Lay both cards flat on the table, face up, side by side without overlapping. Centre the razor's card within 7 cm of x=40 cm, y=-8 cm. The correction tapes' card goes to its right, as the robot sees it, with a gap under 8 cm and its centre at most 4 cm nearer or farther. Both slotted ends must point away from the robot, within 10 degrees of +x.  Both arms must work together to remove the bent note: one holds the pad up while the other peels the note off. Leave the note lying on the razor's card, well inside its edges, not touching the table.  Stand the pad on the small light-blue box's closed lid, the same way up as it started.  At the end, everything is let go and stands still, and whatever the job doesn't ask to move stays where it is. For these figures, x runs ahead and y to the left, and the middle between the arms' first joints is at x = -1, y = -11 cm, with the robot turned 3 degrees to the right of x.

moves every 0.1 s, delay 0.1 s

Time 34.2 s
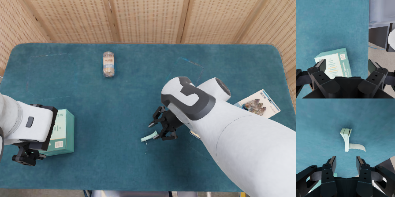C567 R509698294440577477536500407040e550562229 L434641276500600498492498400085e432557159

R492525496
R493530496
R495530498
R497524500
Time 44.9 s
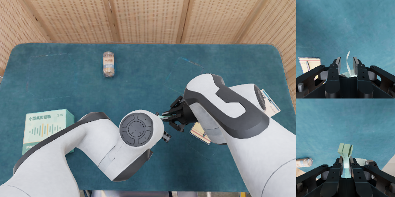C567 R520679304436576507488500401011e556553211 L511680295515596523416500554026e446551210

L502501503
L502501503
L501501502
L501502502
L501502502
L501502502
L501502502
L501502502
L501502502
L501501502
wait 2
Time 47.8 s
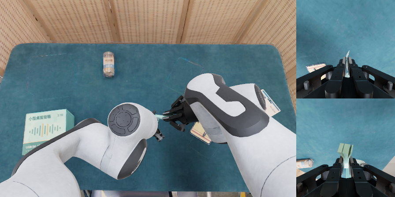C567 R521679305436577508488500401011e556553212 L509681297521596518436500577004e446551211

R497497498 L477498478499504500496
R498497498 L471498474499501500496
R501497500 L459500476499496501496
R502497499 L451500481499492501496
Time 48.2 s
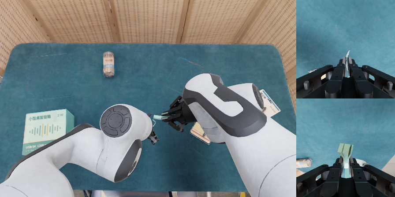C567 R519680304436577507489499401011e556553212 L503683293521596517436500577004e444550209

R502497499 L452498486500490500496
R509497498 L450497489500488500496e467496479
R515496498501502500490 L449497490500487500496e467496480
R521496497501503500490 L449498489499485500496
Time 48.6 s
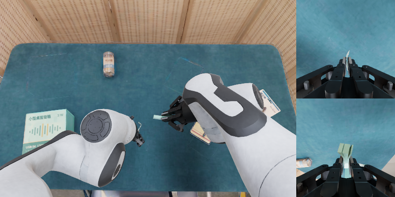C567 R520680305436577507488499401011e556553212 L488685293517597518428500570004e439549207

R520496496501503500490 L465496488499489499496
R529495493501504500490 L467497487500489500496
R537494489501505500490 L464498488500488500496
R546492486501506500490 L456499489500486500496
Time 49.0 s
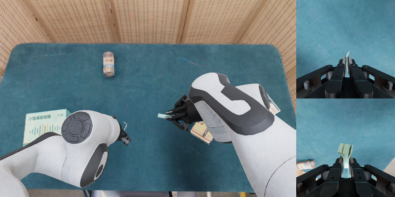C567 R526680306437577509484499401011e557553212 L477686293515597519420500560004e435549205

R537491486501504500490 L464498489500489500496
R538489485502504501490 L463498489500489500496e477499481
R539488484502505500490 L461498489500488500496e477499481
R544489483502505500490 L456499490500486500496
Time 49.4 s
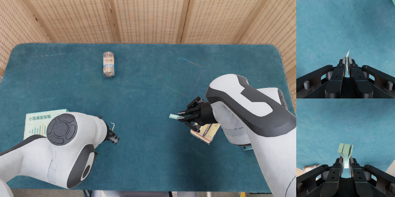C567 R537679304437577512478498402011e560553210 L465688293511597519414500551004e433549204

R535490484502504500490 L468498489500489499496
R537490484502504501490 L468498489500489499496
R539491484503505501490 L467499489500489499496
R543492483503505501490 L463499490500487499496
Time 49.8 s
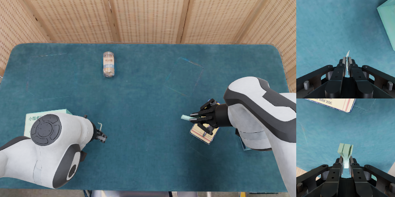C567 R548678303438577515473497404011e563552207 L454690293508598519409500540004e430549203

R548493482503506500490 L466499490500489500496
R549494482503506500490 L473498490500491500496
R548494483503505500490 L480498490500492499496
R547495483503505501490 L489497490501495499496
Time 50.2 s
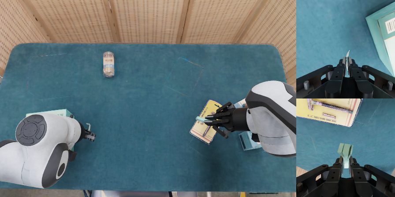C567 R563678300440578520465497406011e565552206 L444691292506598519405500531004e429549203

R547497484503505501490 L495496490501497499496
R546498485503505500490 L500496490
R547500486503505500490 L502496491
R547502487503505500490 L502495491
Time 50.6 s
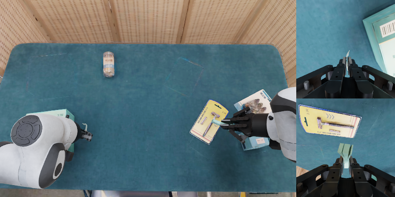C567 R577679297442577525458498409011e568552205 L442691292506598519404500530004e429549203

R546504489503505500490 L502495491
R548507490503505500490 L502495491
R549510491502505500490 L502495491
R550512492501505500490 L502495491
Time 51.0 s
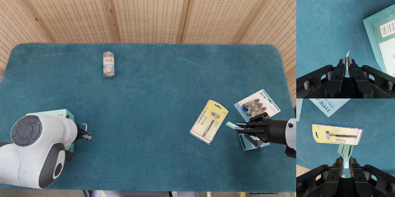C567 R590679294443577530452499413011e571552205 L442691292506598519404500529004e429549202

R547513493501504500490 L501495492
R542512495501503499490 L500496493
R535511496502502499490 L500497496
R528509497502502499490 L499498498
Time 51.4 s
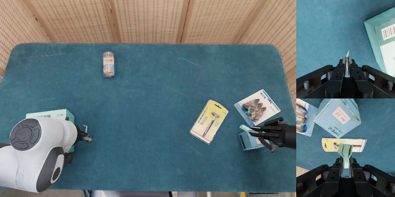C567 R603682292446577533446498416011e574553209 L443690290506598520404500529004e428549200

R523507498
R517505498
R515503499503501500490
R514503498
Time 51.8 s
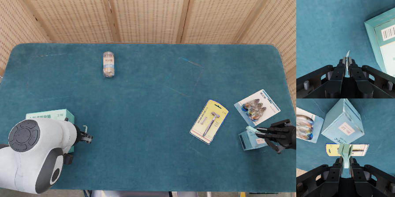C567 R608683291447578533445498417011e575555211 L443690290506598520404500529004e427549200

R514503498503501500490
R514503498503501500490
R514504499503501500490
R513503499503500500490
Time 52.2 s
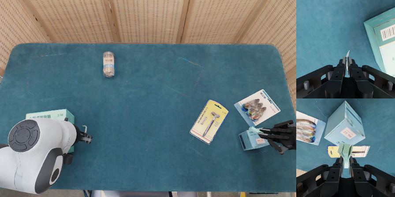C567 R611684290447578534443498418011e576555212 L442690290506598520404500529004e427549200

R510503500503500500490
R507502500503500500490
R506502500503500500490
R505502500504499500490
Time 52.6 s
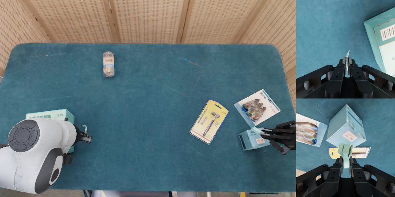C567 R612684290447578534443497418011e576555212 L442690290506598521404500529004e427549200

R505501500504499500490
R505501500504500500490
R505501500503500500490
R505501500503500500490
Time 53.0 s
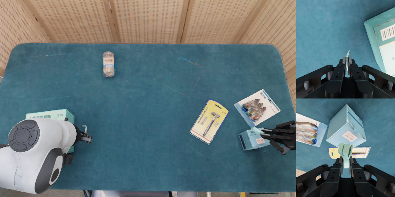C567 R612684290447578534444498418011e577555213 L442690290506598520404500529004e427549199

R504501500503500500490
R504501500503500500490
R504501500503500500490
R504501500503500500490
R504501500503500500490
R504501500503500501490
R503501501
R502501501
R501501502
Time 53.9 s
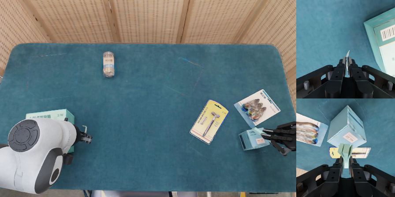C567 R613684290447577535444499417011e577556213 L442690290506598520404500529004e427549199

R500501502
hold
hold
hold
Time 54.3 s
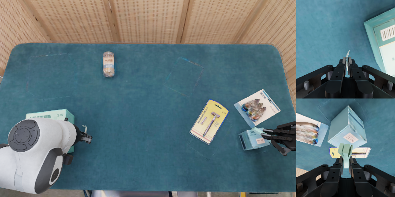C567 R613684290447577536444499417011e577556213 L442690290506598520404500529004e427549199

hold
R500506501
R500511501
R500511500500501500490
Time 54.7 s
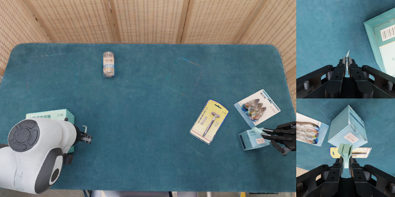C567 R613685290447576536443500418011e577556214 L442690290506598520404500529004e427549199

R500513500
R501513500
R501510501
R501510501
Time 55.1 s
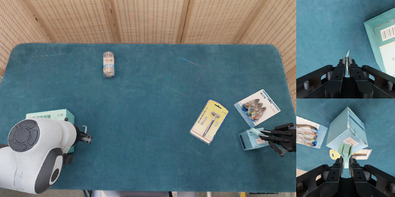C567 R613688290446576537443499418011e578557216 L442690290506598520404500529004e427549199

R501510501
R501508501
R501509501
R501510502
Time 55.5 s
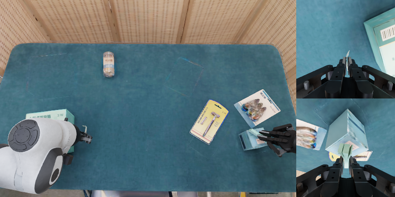C567 R613690290446576537443499418011e578558218 L442690290506598520404500529004e427549199

R501508502
R501506502
R502504501
R502502501
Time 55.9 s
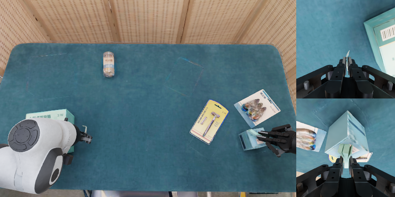C567 R613692290446576537443499418011e579559219 L442690290506598520404500529004e427549199

R502502501
R501502501
R501502501
R501502501
R501502500
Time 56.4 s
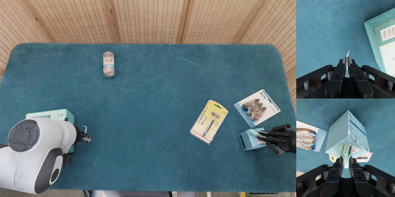C567 R613692290446576537443499418011e579559219 L442690290506598520404500529004e427549199

R501502500
R501502499
R501502499
R500501500500500499529
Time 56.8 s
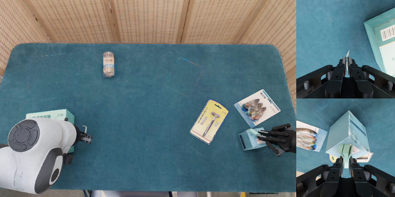C567 R613692291446576537443499418011e579559219 L442690290506598520404500529004e427549199

R500500500500500500529
R500500500500500500529
R499500500500500500519
R499488500500500500507
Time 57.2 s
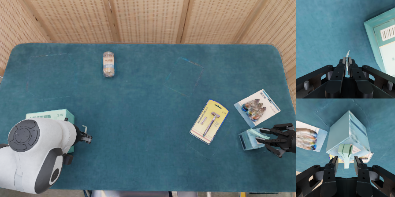C567 R613692291446576537443499418040e579559219 L442690290506598520404500529004e427549199

R499476500
R494468502500497499510
R487462503500493497510
R481467502500487494510
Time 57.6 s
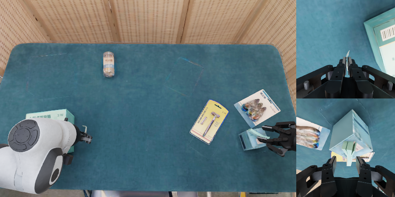C567 R614689292447576537445502416050e578558218 L442690290506598520404500529004e427549199

R477474503500482492500
R474485503500479490500
R475495504500477488500
R476501504501476487500
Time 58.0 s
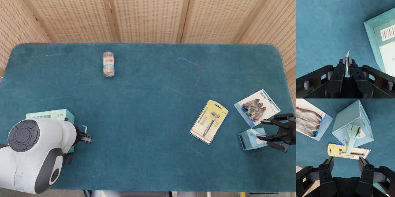C567 R608684295447580528462507408050e576556215 L442690290506598520404500529004e427549199

R477504504501475487500
R478505504502475486500
R479505504502475486500
R480506504502475486500
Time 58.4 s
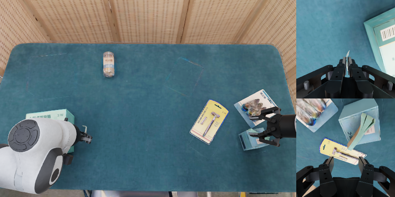C567 R601687298453586518487513402050e573556216 L442690290506598520404500529004e427549199

R479507504501475486500
R480508504501475486500
R480509504501475486500
R481511504501475486500
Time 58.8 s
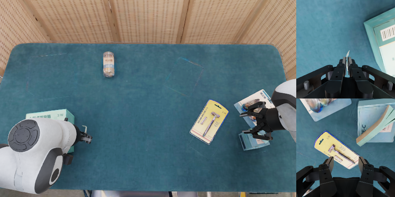C567 R595688301461591510512516402050e570556218 L442690290506598520404500529004e427549199

R482512504501475486500
R482512504501475486500
R482512504501475486500
R482512504501475485500
